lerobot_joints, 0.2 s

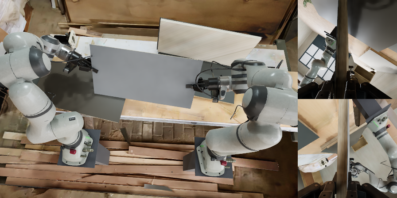R joints 3 -4 -15 -158 73 97 58, 334 -234 217, -3 97 -22, -84 10 54, 20. L joints 22 16 -4 -127 -48 84 -65, 399 326 207, -32 -89 -31, 83 -11 -54, 20. Camera -193 -21 1274, 37 1 -93, 7 -100 2
{"right_j1.pos": 2.6, "right_j2.pos": -4.1, "right_j3.pos": -14.7, "right_j4.pos": -157.6, "right_j5.pos": 72.6, "right_j6.pos": 97.1, "right_j7.pos": 58.4, "right_grip.pos": 22, "left_j1.pos": 22.3, "left_j2.pos": 16.0, "left_j3.pos": -4.2, "left_j4.pos": -127.4, "left_j5.pos": -48.4, "left_j6.pos": 84.5, "left_j7.pos": -64.5, "left_grip.pos": 22}

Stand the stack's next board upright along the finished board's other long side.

{"right_j1.pos": -0.6, "right_j2.pos": -5.0, "right_j3.pos": -17.8, "right_j4.pos": -156.8, "right_j5.pos": 67.2, "right_j6.pos": 95.2, "right_j7.pos": 55.3, "right_grip.pos": 0, "left_j1.pos": 19.9, "left_j2.pos": 12.1, "left_j3.pos": -6.3, "left_j4.pos": -130.2, "left_j5.pos": -51.7, "left_j6.pos": 87.8, "left_j7.pos": -63.4, "left_grip.pos": 0}
